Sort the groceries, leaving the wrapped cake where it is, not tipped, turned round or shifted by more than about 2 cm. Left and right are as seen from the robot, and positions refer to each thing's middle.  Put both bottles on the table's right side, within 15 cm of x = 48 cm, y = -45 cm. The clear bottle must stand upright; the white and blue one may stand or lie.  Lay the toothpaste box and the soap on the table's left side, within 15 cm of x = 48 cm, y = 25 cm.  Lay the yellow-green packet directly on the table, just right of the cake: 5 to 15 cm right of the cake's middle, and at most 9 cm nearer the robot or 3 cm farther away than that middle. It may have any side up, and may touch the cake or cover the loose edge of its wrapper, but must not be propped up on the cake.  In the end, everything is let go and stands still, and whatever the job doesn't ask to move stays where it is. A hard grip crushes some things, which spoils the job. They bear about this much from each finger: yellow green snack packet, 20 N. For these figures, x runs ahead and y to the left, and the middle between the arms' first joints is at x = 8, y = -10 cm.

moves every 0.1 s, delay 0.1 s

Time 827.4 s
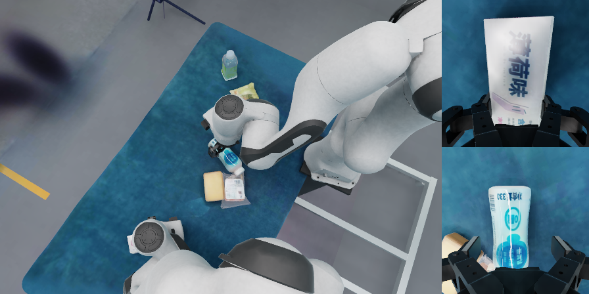C572 R504723323500600500579500561085e585578316 L441738246482598496522500402051e508585224

R500504495 L498505501
R500504495 L498504501
R500503497 L499503501
L499502500
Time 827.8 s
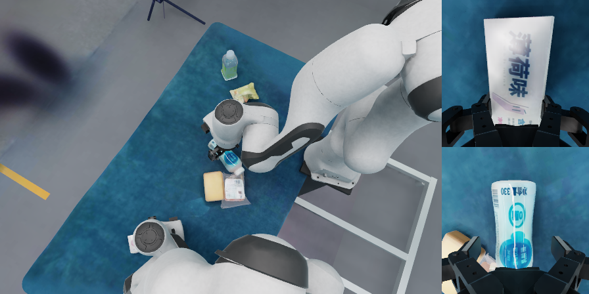C572 R504725321500600500579500561085e583578317 L440739246481598496522500402051e507586225

L499502500
L499502500
L499502500
L499502500
L499502500
